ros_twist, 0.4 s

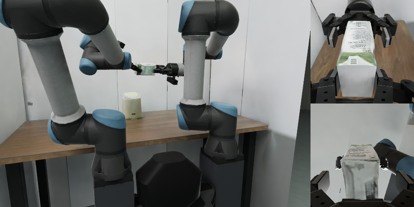R 334 -17 318, -8 100 3, -98 -7 -21, 85. L 331 59 319, 16 -88 -45, -98 -8 -21, 40. Camera -734 327 330, 93 -32 -18, -33 -94 0

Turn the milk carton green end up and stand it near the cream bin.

right_twist: {linear: {x: 0.020, y: -0.101, z: 0.001}, angular: {x: 0.01, y: 0.01, z: 0.00}}
right_gripper: {position: 0.085}
left_twist: {linear: {x: 0.000, y: 0.000, z: 0.000}, angular: {x: 0.00, y: 0.00, z: 0.00}}
left_gripper: {position: 0.039}
